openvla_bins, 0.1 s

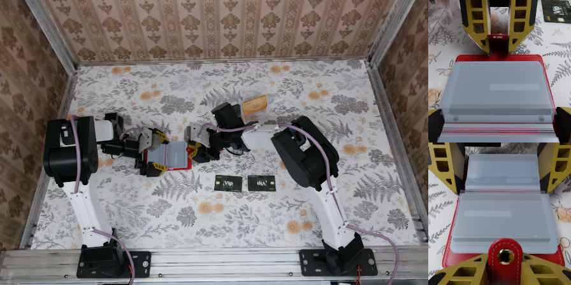R -70 32 1057, -81 33 49, -4 -86 51, 21. L -161 39 1060, 90 18 40, 5 86 -51, 94. Camera 947, -3 -50 -86

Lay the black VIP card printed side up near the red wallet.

128 128 128 128 128 128 30 128 128 128 128 128 128 254
